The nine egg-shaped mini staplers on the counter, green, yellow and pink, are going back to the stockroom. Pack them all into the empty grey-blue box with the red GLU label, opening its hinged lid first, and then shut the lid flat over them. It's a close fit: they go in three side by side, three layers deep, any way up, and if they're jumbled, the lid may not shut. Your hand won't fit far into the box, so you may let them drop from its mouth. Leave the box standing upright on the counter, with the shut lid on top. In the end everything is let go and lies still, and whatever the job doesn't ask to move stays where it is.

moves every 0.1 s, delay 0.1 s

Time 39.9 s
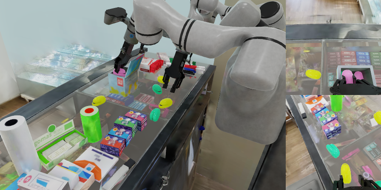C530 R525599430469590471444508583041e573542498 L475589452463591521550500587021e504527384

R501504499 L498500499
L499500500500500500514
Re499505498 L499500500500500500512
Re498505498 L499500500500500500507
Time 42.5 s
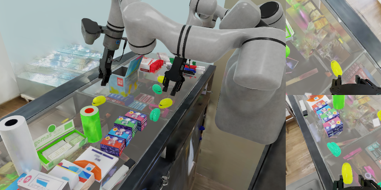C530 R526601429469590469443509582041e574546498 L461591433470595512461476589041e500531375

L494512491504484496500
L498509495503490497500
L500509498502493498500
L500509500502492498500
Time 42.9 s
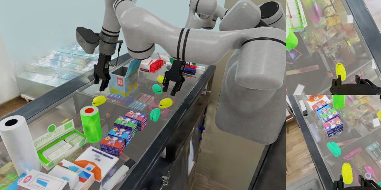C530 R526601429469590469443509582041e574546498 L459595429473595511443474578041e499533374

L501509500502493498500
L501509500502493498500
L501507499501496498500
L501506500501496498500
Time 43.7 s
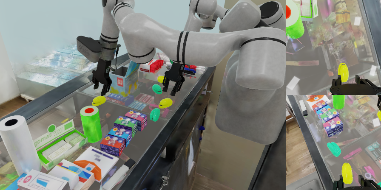C530 R526601429469590469443509582041e574546498 L459600429475596511430474567041e499536374

hold
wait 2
R496505497
R493511494
R492515492
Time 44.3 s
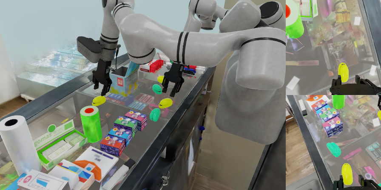C530 R525603429469590470444508582041e573547498 L459600429475596511430474567041e499536374

R493516491
R494515493
R495513494
R498507497500501499471
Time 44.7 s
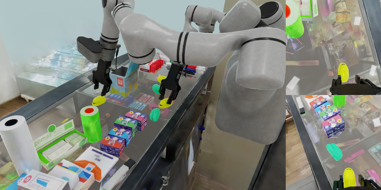C530 R522609426469590470443508582041e572550495 L459600429475596511430474567041e499536374

R500502499500500499471
R499500500500500500483
R500499500500500500491
R500499500500500500491
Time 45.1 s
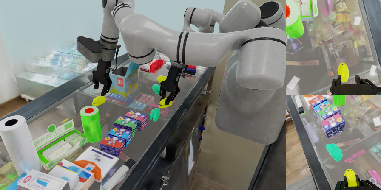C530 R522611425470590470444509582022e571551494 L459600429475596511430474567041e499536374

R500499500500500500492
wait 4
R499490500500501500490
R499480500500502500490
R498468502501508500490
R499460504502514499490
R494464515503515500490
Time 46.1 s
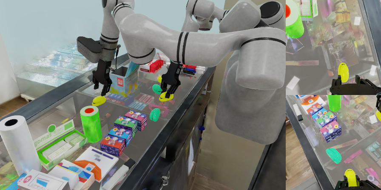C530 R522601425469591473453510587022e569545494 L459600429475596511430474567041e499536374

R490472526503516500490
R489483534502516499490
R489490534502514499490
R490495532501512499490
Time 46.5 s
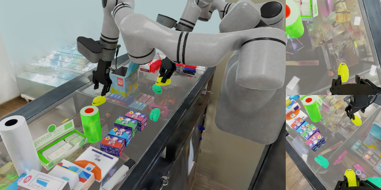C530 R518591435465592483473508596022e567535494 L459600429475596511430474567041e499536374

R490495531501512500490e506501506
R489496535501513499490e506500505
R490497533501512499490
R490496534502513499490
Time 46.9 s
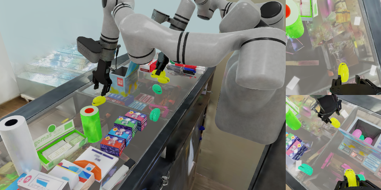C530 R514589448463593490490507599022e570534496 L459600429475596511430474567041e499536374

R489495535502513499490
R489496533501512499490
R490496533501512499490
R490496536502513499490
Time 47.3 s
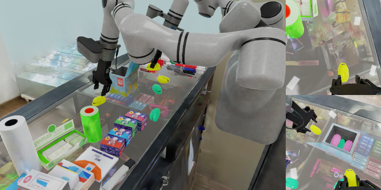C530 R510587461464593498508505600022e571532498 L459600429475596511430474567041e499536374

R490496534502512499490
R485496530502514499490
R482496528502515499490
R486497519501510499490
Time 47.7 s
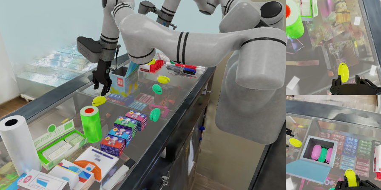C530 R504585475466594507528503596022e571530497 L459600429475596511430474567041e499536374

R485499506501508499490
R482500500501508499490
R482499496501507500490
R485500497500506500490
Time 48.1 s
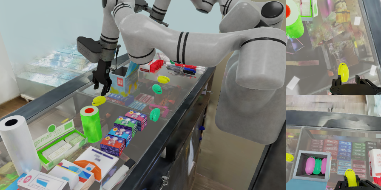C530 R498584478468594513541501591022e566527492 L459600429475596511430474567041e499536374

R489500498500504500490
R492500499501503500490
R492501498501502500490
R492501497500502500490
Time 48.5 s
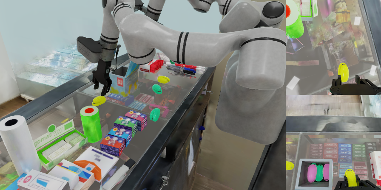C530 R494584478469594515546501589022e562526487 L459600429475596511430474567041e499536374

R493501497500503499490
R493500498
R494500497501501500490
R497501499
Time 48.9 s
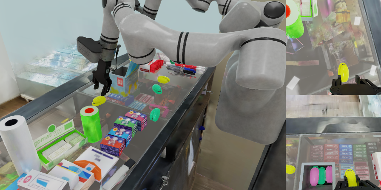C530 R491584476470594516549501587022e560525483 L459600429475596511430474567041e499536374

hold
hold
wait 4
R495502494500500502490 L499505498498499501500
R490503487499500504490 L497511496496499503500
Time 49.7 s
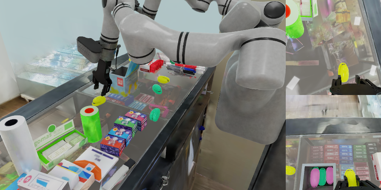C530 R490584476470594517550501587022e560525482 L459601429474596511430474567041e499536374

R485505477498500505490 L496516497495499504500
R481506473498500507490 L495519499496500504500
R488503480499499504490 L497513500
R493502487499499502490 L498511500
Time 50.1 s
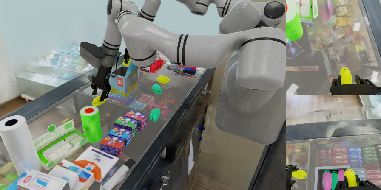C530 R484586468463592515550507586022e558527480 L457606428469595505431474567041e500539376

R492502488499500503490 L496512500
R495507492 L498509499500500499472
R500512499 L499503499500500499472
R502509504 L500501500500500500483
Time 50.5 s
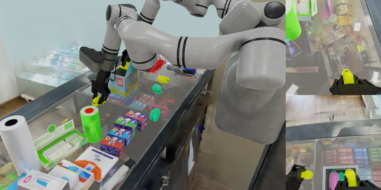C530 R482588464460590514550509586022e557529479 L456610428470595505431474567027e500541376

R502504503 L500500500500500500491
R501501502 L500500500500500500492
L500501500500500500493
R500499501500500501514 L500493500499502500490
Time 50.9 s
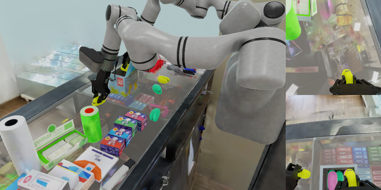C530 R482590465460591514550509586022e558531480 L456610428470595505431474567021e501540376

R500499501500500501510 L501484500498503500490
R500499502501500500506 L500480500496508501490
R500499502 L499480500494514502490
R504493506500502500511 L499482499493515502504
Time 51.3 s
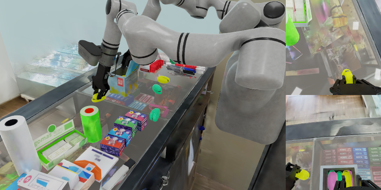C530 R482590465459590514550509586031e558530481 L456605428470595504438477575020e501537378

R508487510499503499511 L499482500494515502500
R516489520498506499507 L499484501495513501490
R522494527498509499500 L499487500495511501490
R525497530499510498500 L500488500495510501504
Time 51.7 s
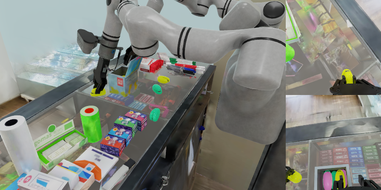C530 R487587470461591515555510583041e560529484 L456599428468595502456483588020e502533379

R529497521498510498500 L501489501495510501500
R534497511498510498500 L502489501496510501490
R536498509498510498500 L502489501496510501490
R522498506499505499500 L500492500497506501504
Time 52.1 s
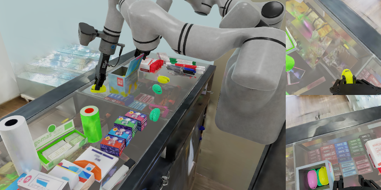C530 R499586477467593518568510573042e565529490 L457595429467595500471490595020e503530381

R521500498499505498500 L502493502497506501500
R528501488498509498500 L503492501496510501490
R533502485498509498500 L504491503496511501490
R521502491499504499500 L502493501497506501504
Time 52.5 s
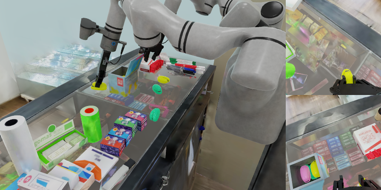C530 R510586475471594519577511563042e566529492 L457593429466594500483494598020e503528382

R513506484499504498500 L503494502497506501500
R512510473498509498500e490492487 L504493503496509501490
R513511466498508498500e487490483 L505492504495511501490
R507504479499503499500 L504495503497507500504
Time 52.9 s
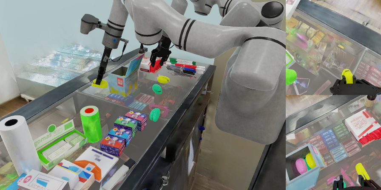C530 R517589467475595520584511553042e564529490 L458590430465594499495500600020e504526383

R503510480500503498500 L505495503497507500500
R503518475499508498500 L506494503495510501500
R502520471498507498500e487499480 L507493505495510501500
R501511483499504498500e495493490 L505496504498506501490
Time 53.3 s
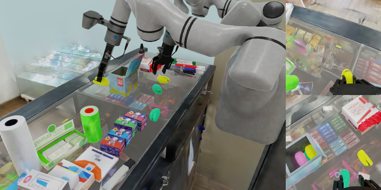C530 R518595457479596521589510544042e560530483 L460588431464593498507505600020e505525385

R500511494499503499500 L507495505497509501490
R500516499499504499500 L508494504494513501504
R501514500499503499500 L506494504496509501500
R501506499 L508495506496510501500
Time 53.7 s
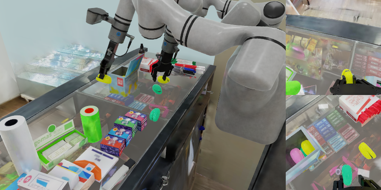C530 R518600454482596520591509539042e558530481 L463586433462593498521511597020e507524386

L509494505494512501490
L508494506496510501490
Re501494501 L506495505497508501504
Re501493501 L506496503496508500500
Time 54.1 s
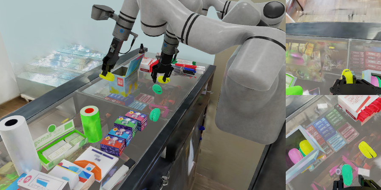C530 R518601454482596520592509539042e558531481 L465584435460592497534517592020e508523388

R499498501 L506495504496508500490
R499498501 L506496503497507501490
L505497503497506501504
L505497503497507501500
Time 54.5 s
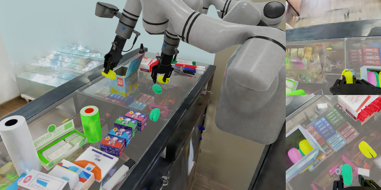C530 R518601454482596520592509539042e558529481 L467583437459591497544522587020e509522389

L503497502498504500500
L502498501
hold
hold
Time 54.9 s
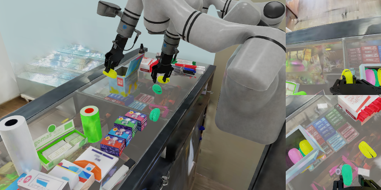C530 R518601454482596520592509539042e558529481 L468582437459591497548524584020e510521390

hold
L501500500500500500490
R499507501 L503501505503500498504
R497513503 L505501509505500496500
R497518504500499500500 L507502516509500492500
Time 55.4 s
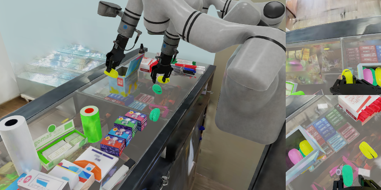C530 R518602455482596520592509539042e559530482 L470583439461592499549521585020e509521389

R497520503 L509503522513500490490
R498518502 L510504523514499489490
R498515501 L511504524514499488504
R499509501500500499471 L510503524514499488500
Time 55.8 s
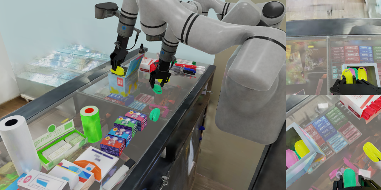C530 R516609456481596520591509539042e559534483 L475584449475595517551498586020e507523387

R501504500500500499471 L509503522514499489500
R501501499500500500483 L506503516510500492500
R501501499500500500492 L504502510507500494500
R500501499500500500492 L502508505504499497500
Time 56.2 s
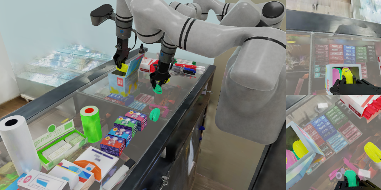C530 R516611456482596520592509539022e559535483 L478585457489594533549477584020e504527383

R500501500500500500492 L500515501
R500492500500499500490 L500518500
R500482499 L499517499
R499471501501495500490 L499510499
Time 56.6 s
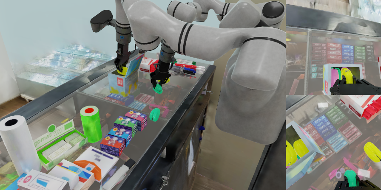C530 R516609456482596520591509540021e559533483 L479590458490593535548474584020e503531382

R500465502502491500490 L499504499
R499468503502492501490
R500472513502491501490
R501474522503489500490
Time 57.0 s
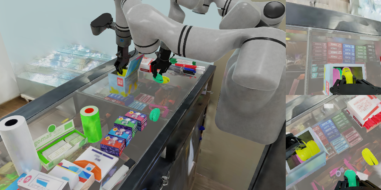C530 R516596457480596520585508552021e560526484 L479592458490593535548474584020e503532381

R501476526503491500490
R496482528502491500490 L500501500500500500514
R491486532502489500490 L500501500500500500512
R490489530501491501490 L500500500500500500507
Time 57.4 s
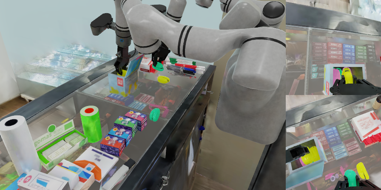C530 R515587467477595520575504567021e565521489 L479592458490593535548474584027e503532381

R481493523501492501490
R472497518502491500490
R469499514502492501490
R468500507502491501490 L499492500
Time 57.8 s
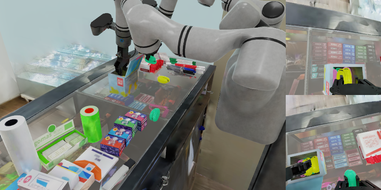C530 R506585477474595519564503577021e568521492 L479592458490593535548474584031e503532381

R466500504502490500490 L499485500
R470500501501492500490 L500483500
R479501495501495500490 L495486487500507502511
R483501489501495500490 L489488473500514503511
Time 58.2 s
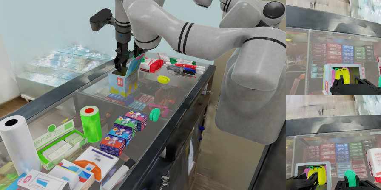C530 R494584479471594517553501585021e563521487 L479588457490593535550474583033e503530381

R490501490500496500490 L489493478500507502507
R497501496 L488497477500507502500
L489498471500514503500
L487499473499508502500
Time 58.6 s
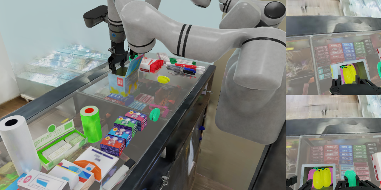C530 R490584477470594517550501587021e561521483 L475585448493593536565477572041e499530373

L492498474499509502500
L496497471500516503500
L501499466500516503500e494511472
L509499468500515503500e495512473
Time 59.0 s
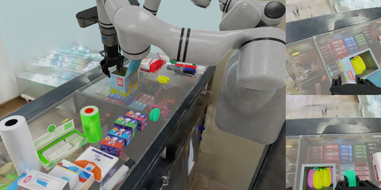C530 R490584476470594517550501587021e561521483 L473584437496593537579480558041e496531363

L519501472499516504500
L525501475499516504500
L517501485500511502500
L517502485500510502500
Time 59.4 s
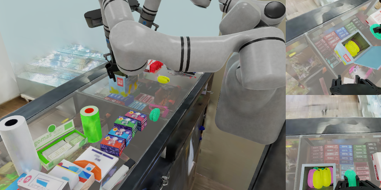C530 R490584476470594516550501587021e561521483 L481585427500593537591485538041e495535354

L525503482500513503500
L520503484499510502500
L519505483499511502500
L525506481500514504500
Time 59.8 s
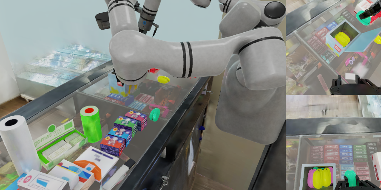C530 R490584476470594517550501587021e561521483 L489586421503593537596488523041e495538348

L519506484499510503500
L518507483499511502500
L523509480500514503500
L518508482499510502500
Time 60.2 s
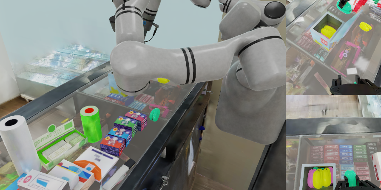C530 R490584476470594517550501587021e561521483 L498588415505593536600492505041e496541342

L517508483499510502500
L519508483500512503500e504502481
L518509483500511502500e504501482
L511510488500509502500
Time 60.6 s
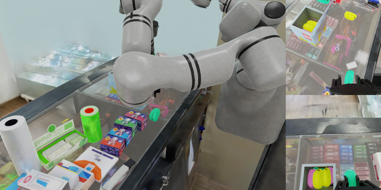C530 R490584476470594517550501587021e561521483 L507592408508593535599496488041e498544336

L508512491500508502500
L507512494500507502500
L505510496499506501500
L504507497500504501500
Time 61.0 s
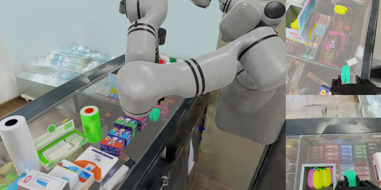C530 R490584476470594517550501587021e561521483 L510596404509594533597499477041e499546333

L502506499500503501500
L501507499500503500500
L501507500500503500500
L500507500500503500500
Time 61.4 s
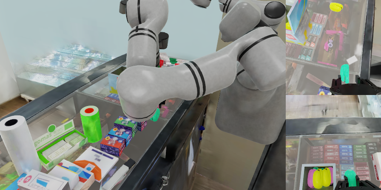C530 R490584476470594517550501587021e561521483 L510599404510594533596500472041e500548332

L500506501
L500503500
hold
hold
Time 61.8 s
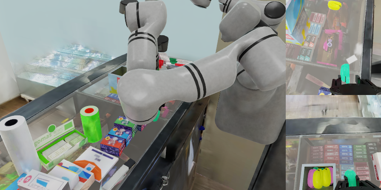C530 R490584476470594517550501587021e561521483 L510601404511594533595500470041e500550332

hold
R495501493498500501490 L501507504500502500500
R490502487496500502490 L502514509500503500500
R483503478493500504490 L503518511
R478503471490500506490 L503519511500502500500
R482503475492500505490 L503517508
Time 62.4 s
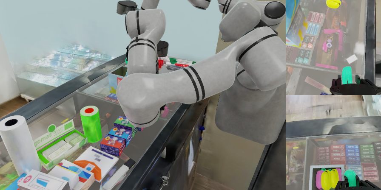C530 R485585470466594510550509586021e560522482 L511606407511594532594500467041e500553334

R488503483494500503490 L503514506
R495508492497500502490 L502508503501500500472
R499513499 L502503501500500500472
R502510503 L501500500500500500483
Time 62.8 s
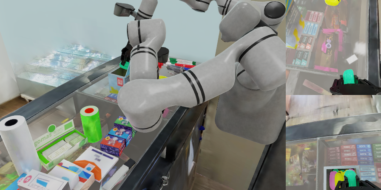C530 R481587464462592503549518585021e559525482 L512611409511594532594500466028e501557335

R502504503 L500500500500500500489
L500500500500500500490
R499499502 L500500500500500500490
R499499502500500500514 L500490500500499500490
